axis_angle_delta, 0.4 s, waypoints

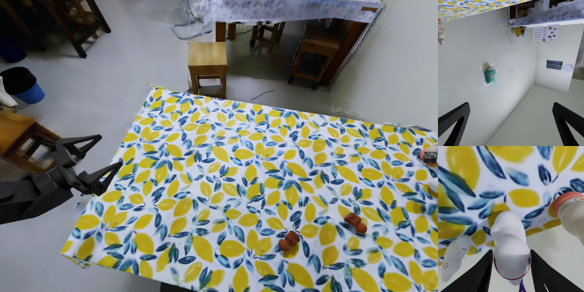R 444 -687 92, 4 -36 -93, 87 -45 21, 44. L 449 300 234, 70 -72 -4, 72 69 4, 99. Base. Camera 219 24 646, 52 1 -86, 1 -100 0

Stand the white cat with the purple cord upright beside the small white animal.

right position: -0.2 -0.1 -0.3; rotation: -0.98 -0.17 0.13 0.4; gripper: 7.4
left position: 0.0 0.0 0.0; rotation: -0.47 0.87 0.10 0.1; gripper: 10.0
base: 0.0 0.0 0.0
